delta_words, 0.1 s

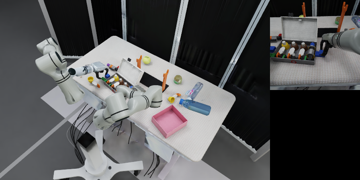R -15 1130 876, -57 80 20, 58 22 79, 28, tips -16 97 110, -32 122 134, -29 87 77, -41 86 60, -60 81 54. L -234 1092 1035, 32 92 -21, 69 -8 72, 43, tips 19 91 117, 42 126 140, 36 84 80, 49 85 63, 64 81 53. Camera 1150, 0 77 64, 100 0 0

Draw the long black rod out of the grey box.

R right 2 down 1 tipaway 0 close 28t500500501i500499500 L down 10 close 10t499501498i500496499
